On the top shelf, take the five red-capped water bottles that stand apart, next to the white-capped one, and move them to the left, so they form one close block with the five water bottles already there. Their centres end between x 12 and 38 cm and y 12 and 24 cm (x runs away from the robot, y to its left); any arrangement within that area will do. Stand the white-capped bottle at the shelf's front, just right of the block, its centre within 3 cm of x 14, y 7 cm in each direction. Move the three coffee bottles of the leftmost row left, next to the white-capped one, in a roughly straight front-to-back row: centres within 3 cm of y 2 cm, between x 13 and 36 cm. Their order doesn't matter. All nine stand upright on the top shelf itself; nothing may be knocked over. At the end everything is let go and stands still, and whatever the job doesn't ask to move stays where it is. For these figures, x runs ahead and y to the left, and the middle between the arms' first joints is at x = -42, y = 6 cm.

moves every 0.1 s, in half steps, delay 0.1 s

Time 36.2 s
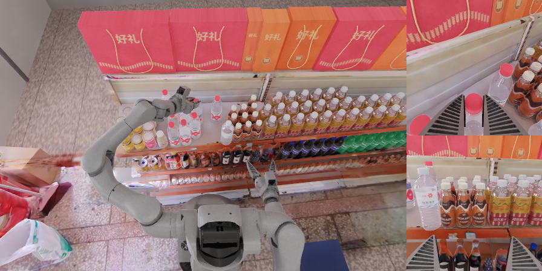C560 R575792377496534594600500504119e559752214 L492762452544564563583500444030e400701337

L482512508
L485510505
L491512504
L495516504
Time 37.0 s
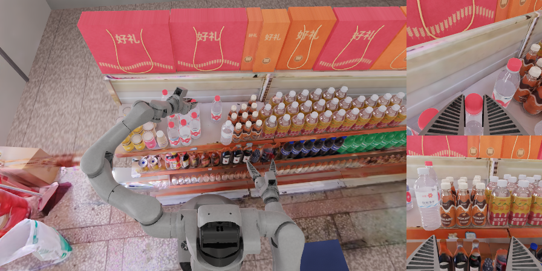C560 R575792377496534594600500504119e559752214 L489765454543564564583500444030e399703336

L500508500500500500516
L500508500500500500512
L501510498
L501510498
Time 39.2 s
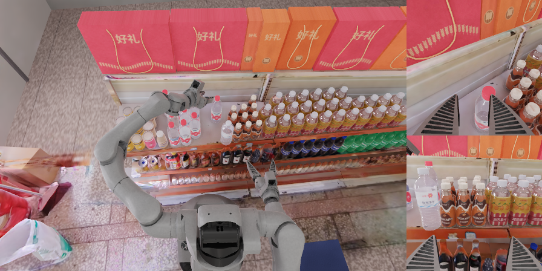C560 R575792377496534594600500504119e559752214 L510755455543564564583501444052e411700348

L527504502
L528506500
L523504500
L519504499
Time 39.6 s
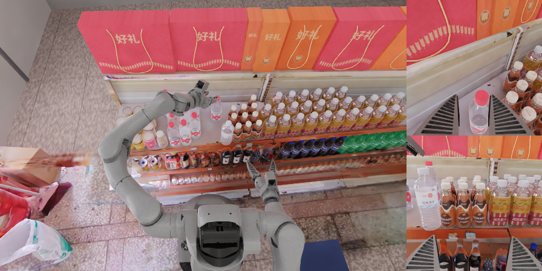C560 R575792377496534594600500504119e559752214 L515756456543564564583501444052e414700350

L514502499
L512502500
L512502500
L512502500
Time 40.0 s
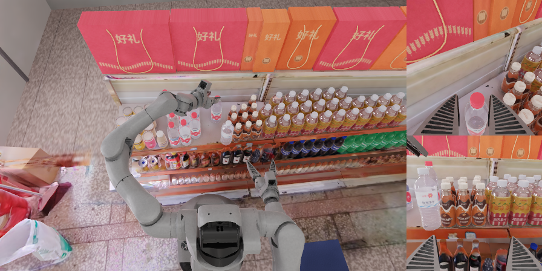C560 R575792377496534594600500504119e559752214 L517756456543564564583501444052e416700351

L512502500
L507502500
hold
hold
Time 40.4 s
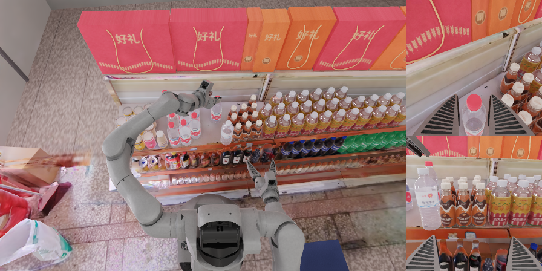C560 R575792377496534594600500504119e559752214 L519756456543564564583501444052e417701352

hold
L507520511498500499493
L514534520500500500493
L513530517
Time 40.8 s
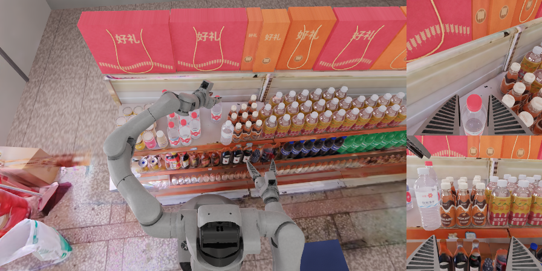C560 R575792377496534594600500504119e559752214 L520759457543564564583500444047e418701353

L513526510
L507524509
L506524506
L502514504
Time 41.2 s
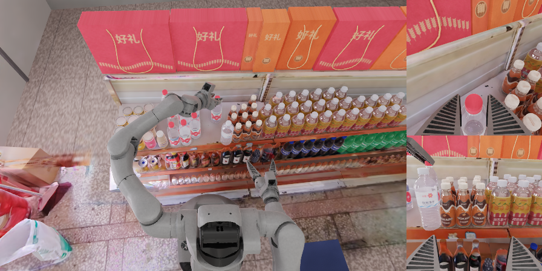C560 R575792377496534594600500504119e559752214 L522764459543564564583501444045e420704355

L502506501500500500473
L501500503500500500473
L499500502500500500488
L500500500500500500488
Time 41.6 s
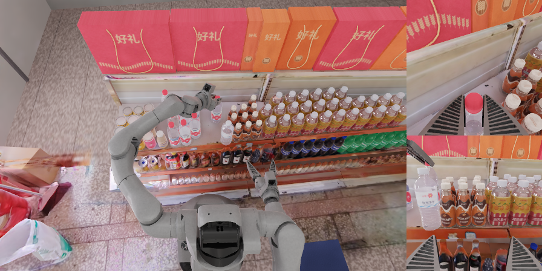C560 R575792377496534594600500504119e559752214 L522765460543564564583500444030e420705355

L500498500500502500488
L500484500
L497470501
L500472500
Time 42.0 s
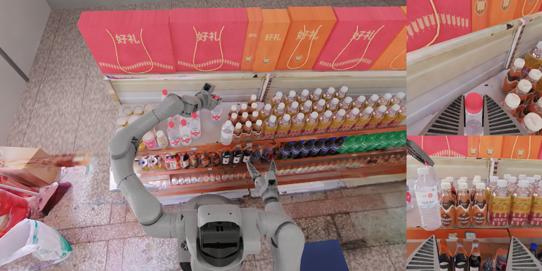C560 R575792377496534594600500504119e559752214 L522765459543565563582500443030e420704355

L502480504e500502500
L501488503e500506500
hold
L499496502
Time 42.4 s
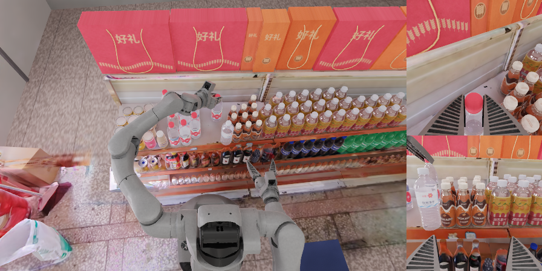C560 R575792377496534594600500504119e559752214 L522763459543565563582500443030e420704355

L501492503
L501494503
L501496503
hold
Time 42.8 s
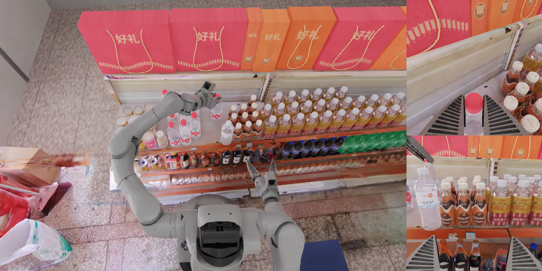C560 R575792377496534594600500504119e559752214 L522762460543565563582500443030e420704355

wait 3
L484500504
L470500508
L445500519
L432500525
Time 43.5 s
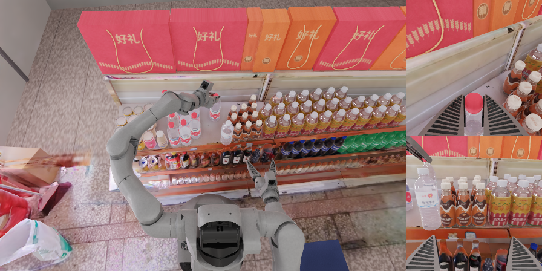C560 R575792377496534594600500504119e559752214 L518762461544564563582500443030e419704354

L449498519
L449496519
L442496524
L450498522e484508491
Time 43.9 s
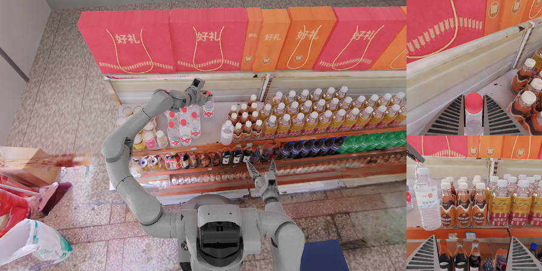C560 R575792377496534594600500504119e559752214 L508762465544564563582500443030e415703351

L449500519e484510491
L445510519
L451510516
L451502516
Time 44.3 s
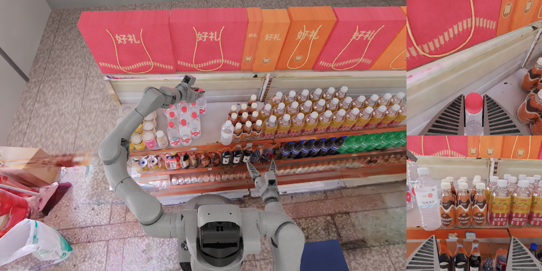C560 R575792377496534594600500504119e559752214 L497762469543564563582500443030e412704349

L443500518
L448498518
L448496514
L442496512
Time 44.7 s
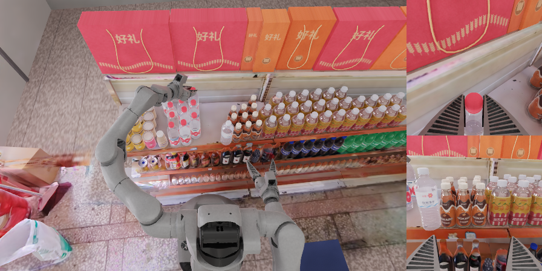C560 R575792377496534594600500504119e559752214 L487763472544565562582500443030e409703347

L450496515
L457492510
L461494503e483508485
L455494506e483508485
